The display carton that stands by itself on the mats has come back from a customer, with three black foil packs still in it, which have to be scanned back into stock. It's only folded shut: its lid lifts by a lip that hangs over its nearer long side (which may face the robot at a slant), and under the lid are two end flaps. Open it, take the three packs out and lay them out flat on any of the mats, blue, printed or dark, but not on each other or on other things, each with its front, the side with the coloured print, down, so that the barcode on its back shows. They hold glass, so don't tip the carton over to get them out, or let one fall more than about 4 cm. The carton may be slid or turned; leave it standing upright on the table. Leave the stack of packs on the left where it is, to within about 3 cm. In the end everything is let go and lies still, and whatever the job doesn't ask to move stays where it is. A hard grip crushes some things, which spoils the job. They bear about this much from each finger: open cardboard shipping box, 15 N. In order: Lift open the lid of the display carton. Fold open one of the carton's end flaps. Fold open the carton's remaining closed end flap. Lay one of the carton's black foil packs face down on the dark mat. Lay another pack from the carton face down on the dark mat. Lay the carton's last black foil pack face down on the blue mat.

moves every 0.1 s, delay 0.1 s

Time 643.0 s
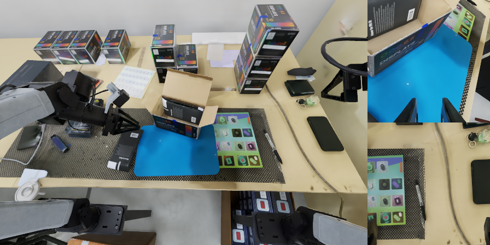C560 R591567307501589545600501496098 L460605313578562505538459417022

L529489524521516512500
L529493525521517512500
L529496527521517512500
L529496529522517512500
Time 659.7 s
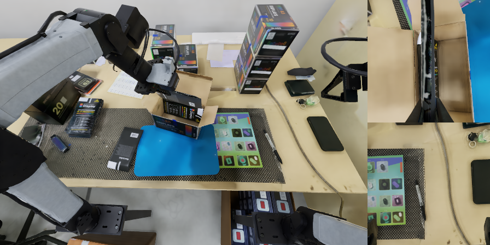C560 R591567307501589545600501496098 L487590333555583507465531411010

L500500498
hold
hold
L501502501
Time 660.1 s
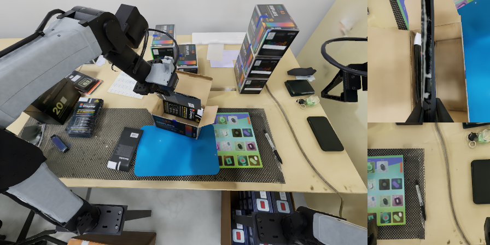C560 R591567307501589545600501496098 L487590332555584506465529411010

L501504501
L501504501
L501504501
L500503502
L500503502
L500503502
L501502501
hold
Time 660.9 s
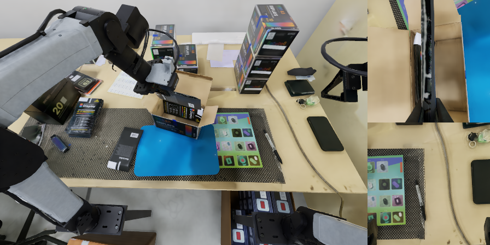C560 R591567307501589545600501496098 L487590332554584505465528411010

hold
hold
L493494494496494498500
L486489487491488495500
L480484479487484493500
